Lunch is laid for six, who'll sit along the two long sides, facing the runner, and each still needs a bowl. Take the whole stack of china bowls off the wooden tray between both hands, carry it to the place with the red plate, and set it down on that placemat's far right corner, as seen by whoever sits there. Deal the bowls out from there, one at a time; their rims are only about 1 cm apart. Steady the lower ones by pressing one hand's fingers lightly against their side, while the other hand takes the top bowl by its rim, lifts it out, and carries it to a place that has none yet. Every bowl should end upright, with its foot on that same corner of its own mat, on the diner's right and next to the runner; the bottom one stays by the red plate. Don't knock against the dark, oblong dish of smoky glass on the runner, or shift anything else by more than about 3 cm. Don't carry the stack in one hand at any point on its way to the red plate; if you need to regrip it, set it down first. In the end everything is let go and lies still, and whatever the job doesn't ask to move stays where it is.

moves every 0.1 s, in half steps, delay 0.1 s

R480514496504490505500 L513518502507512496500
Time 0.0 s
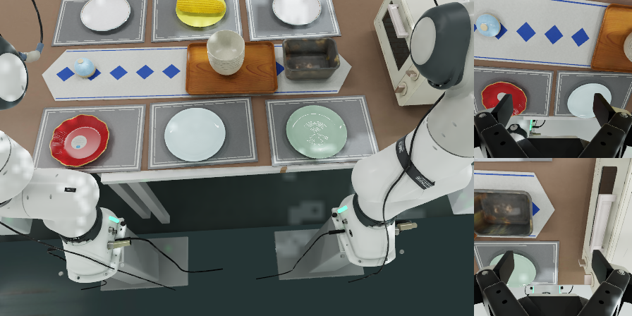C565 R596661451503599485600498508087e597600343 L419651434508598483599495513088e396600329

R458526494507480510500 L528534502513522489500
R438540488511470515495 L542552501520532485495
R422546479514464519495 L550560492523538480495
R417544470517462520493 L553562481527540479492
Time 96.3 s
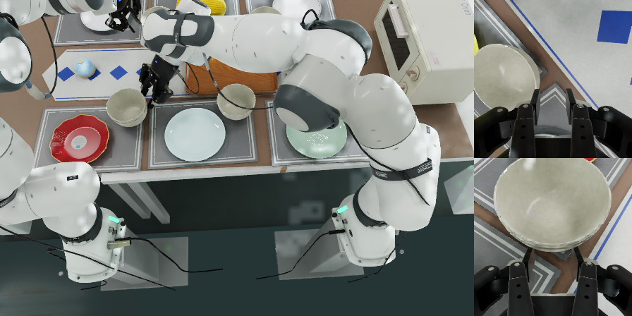C565 R429727399446574460440500580046e541627348 L417709458516597520442526423032e394602335

L450480377501466502500
L454482376503464501500
L459482377503462501500
L464482375503460501500
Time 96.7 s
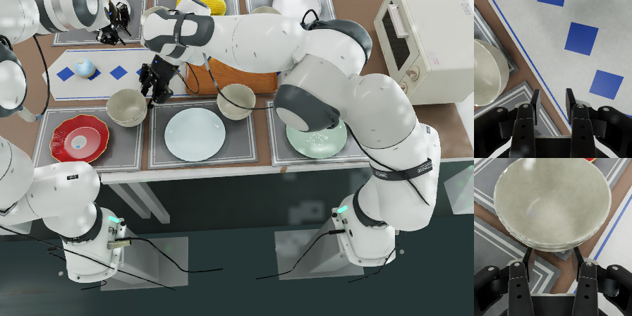C565 R429727399446574460440500580046e541627348 L411709442512597522457525413032e398598319

L468482374503458501500
L474482374503456501500
L481484374503454501500
L487486374503452503500
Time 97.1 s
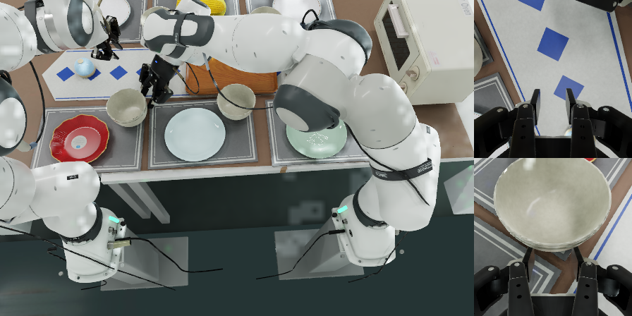C565 R429727399447574460440500580046e541627348 L408708428508597524477525406032e403598303

L492488375503450503500
L493488372503448503500e547546338
L493488372501448504500e546558334
L494488370501446504500
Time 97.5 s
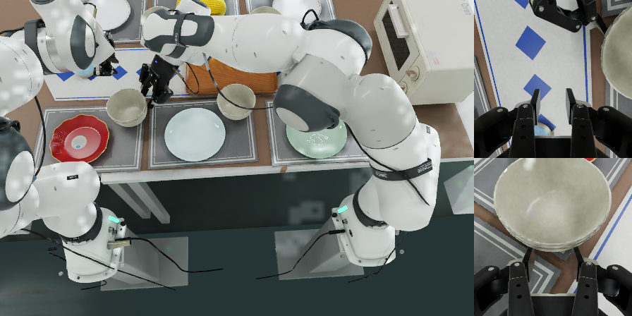C565 R429727399447574460440500580046e541627348 L409708415502597525498525403032e408602288

L495488372501446504500
L502490375503446503500
L507492378503444503500
L523498388504442505500
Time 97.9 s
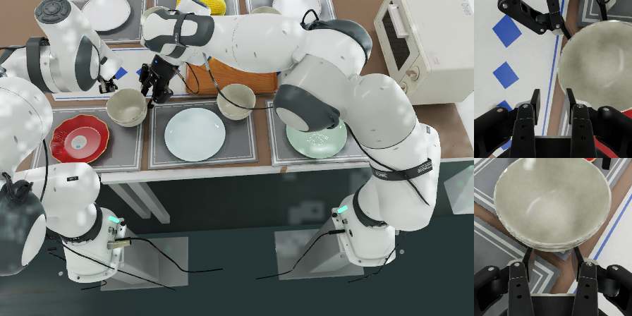C565 R429727399447574460440500580046e541627348 L411708400495597523524523406032e412610271

L534500397506442505500
L547504411506444505500
L552506425504446505500
L533504445504460505500
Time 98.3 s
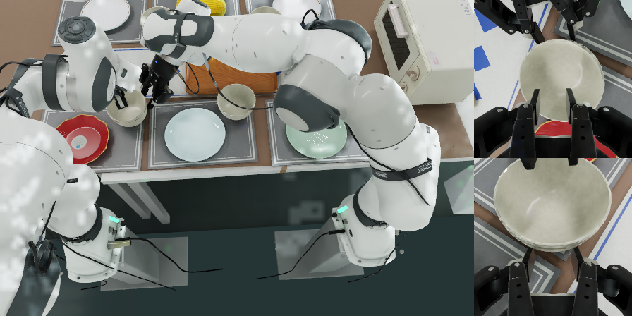C565 R429727399447574460440500580046e541627348 L420708388488597521549524416032e415619258

L528510457503466503500
L526512464501470502500
L529514466501472502500
L524510469499478503500
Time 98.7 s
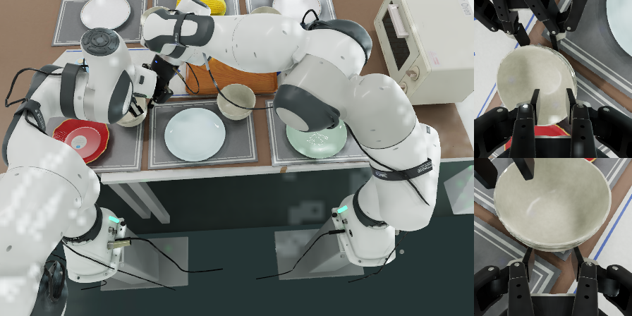C565 R429727399447574460440500580046e541627348 L426711383484597520562526425032e416623254

L514512477499484503500
L504516480501490502500
L497518484499492503500e522528483
L493520485499494503500e522528484
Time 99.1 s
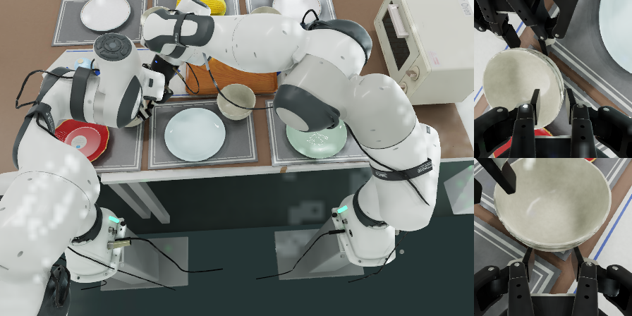C565 R429727399447574460440500580046e541627348 L429713382484597520564525427032e417624254

L490522488501494502500
L484524490501494502500
L481524493501494502500
L482518497501494504500
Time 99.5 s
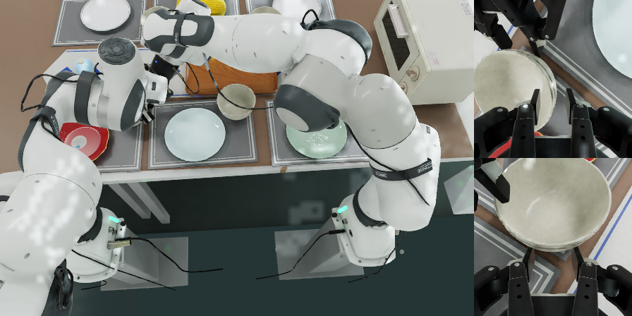C565 R429727399447574460440500580046e541627348 L430716381484597519564525428032e418624254

L482512497501494504500
L485510499
L487508498
L487508498
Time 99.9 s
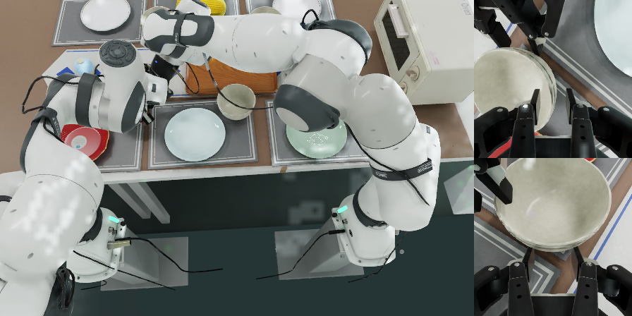C565 R429727399447574460440500580046e541627348 L429716381483597519564525428032e418624254

L487508498
L487506498
L487502500
L491496499
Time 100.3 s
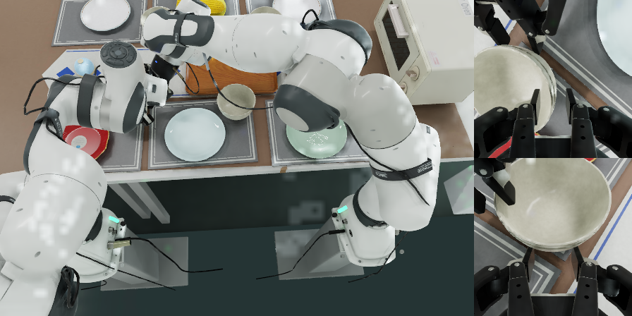C565 R429727399447574460440500580046e541627348 L428718381482597518566525429032e420625254

L494494500
L497494499
L497494497
L499496496
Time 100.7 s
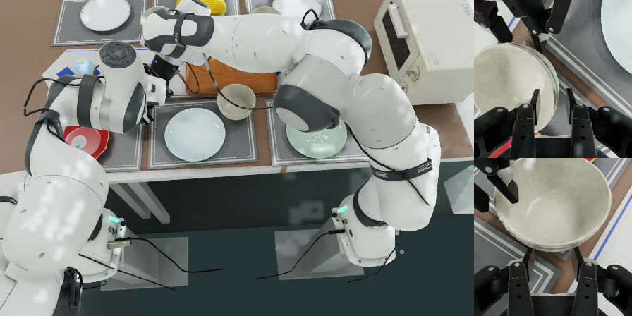C565 R429727399447574460440500580046e541627348 L428717381482597519566526430032e420626253

L499498496
L500500494
L503502495
L503502495
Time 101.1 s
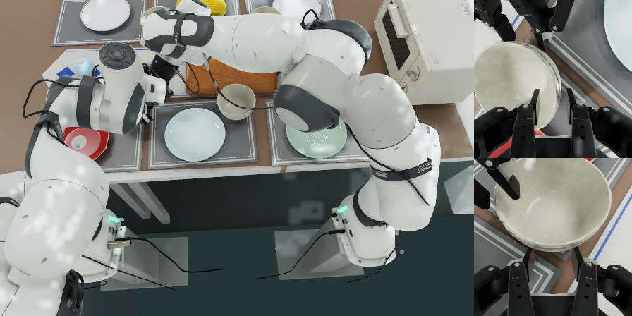C565 R429727399447574460440500580046e541627348 L427717381482596520566527430032e420627252

L503502497
L504502499
hold
hold
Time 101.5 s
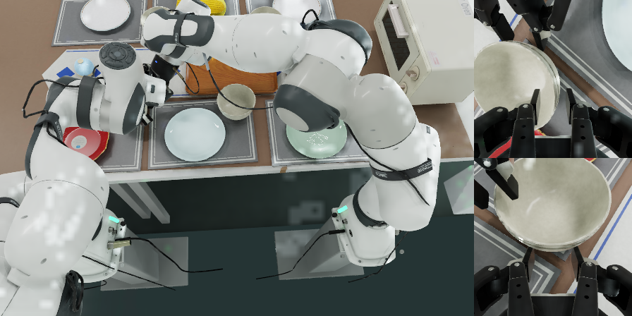C565 R429727399446574460440500580046e541627348 L427717381482596519566527430032e420627252

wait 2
R501500502
L502504499
L502502499499500498469
R498500501 L502502499499502498469
L500502500499502498469
L500502500500500500485
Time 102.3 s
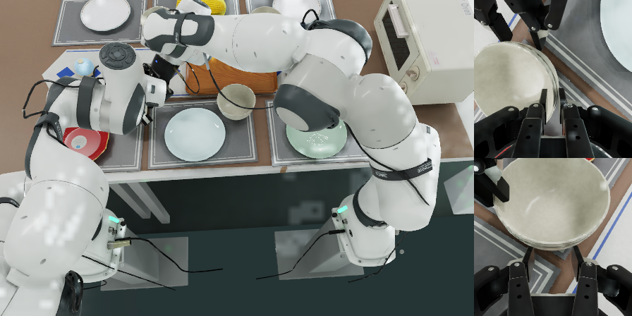C565 R429727399446574460440500580046e541627348 L428717380482597519565526429004e420627252

Le508506499
Le510508499
R497502499
hold
R497502497 L499492503
R497502499 L499484503
R497502499 L499462503
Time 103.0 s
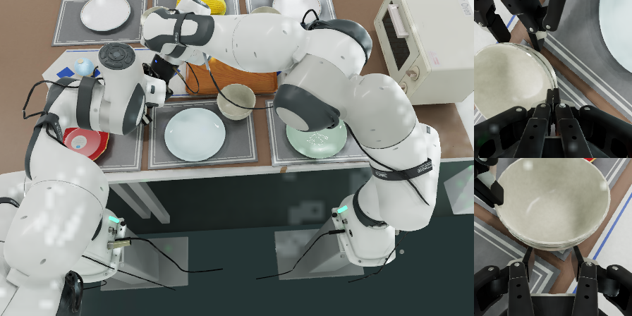C565 R429726399446574460440500580046e541627348 L428717380483597519566526429003e420627252

L499444503
L499442503
L496434508
L492434509504500505497e518530484
